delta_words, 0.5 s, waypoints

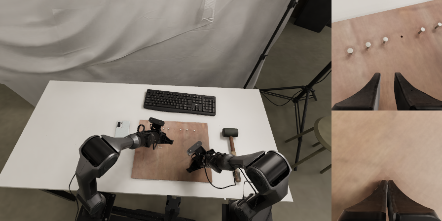R 157 925 324, -27 89 36, 79 0 61, 0. L -6 892 440, 36 81 47, 89 -15 -42, 16. Camera 946, 1 83 56, 100 -1 0

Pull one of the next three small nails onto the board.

R right 14 down 16 near 21 tipnear 4 tipright 3 L right 17 down 8 away 44 tipaway 20 cw 5 tipright 1 open 1
